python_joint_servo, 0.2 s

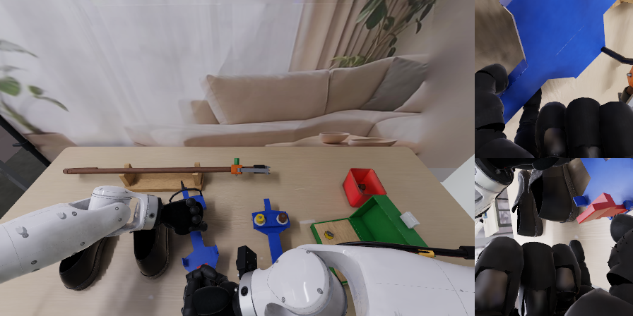R joints -40 -45 -4 -121 -127 -23 -10, 271 71 131, 53 20 -83, 35 -94 0, 38, tips -19 -126 203, 2 -175 207, -4 -124 119, -5 -129 104, 21 -117 96. L joints 43 -41 -9 -82 93 -24 25, 436 127 43, 1 -1 -100, 37 -93 1, 28, tips -18 138 204, 4 168 192, -4 128 108, 4 136 94, 15 128 80. Camera 161 -10 622, 70 1 -72, 0 -100 -1
right.servo_j([-0.693, -0.786, -0.062, -2.114, -2.210, -0.406, -0.182])
right.gripper.move(0.038)
right.move_thumb(-0.019, -0.126, 0.203)
right.move_index(0.002, -0.175, 0.207)
right.move_middle(-0.004, -0.124, 0.119)
right.move_ring(-0.005, -0.129, 0.104)
right.move_little(0.021, -0.117, 0.096)
left.servo_j([0.745, -0.718, -0.161, -1.433, 1.627, -0.418, 0.437])
left.gripper.move(0.028)
left.move_thumb(-0.018, 0.138, 0.204)
left.move_index(0.004, 0.168, 0.192)
left.move_middle(-0.004, 0.128, 0.108)
left.move_ring(0.004, 0.136, 0.094)
left.move_little(0.015, 0.128, 0.080)

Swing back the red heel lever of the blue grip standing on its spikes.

right.gripper.move(0.040)
right.move_thumb(-0.018, -0.126, 0.203)
right.move_middle(-0.004, -0.123, 0.120)
left.servo_j([0.754, -0.732, -0.156, -1.412, 1.634, -0.406, 0.438])
left.gripper.move(0.000)
